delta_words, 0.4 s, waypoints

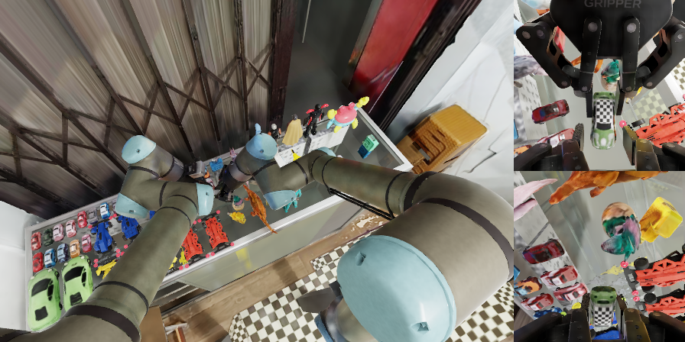R -135 791 350, -50 87 -4, 8 0 -100, 29. L -174 785 348, 41 91 3, 8 0 -100, 44. Camera 897, 0 88 48, 100 0 0

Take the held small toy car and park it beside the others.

R right 26 up 27 away 6 cw 4 close 29 L left 64 up 46 near 5 tipaway 0 close 1
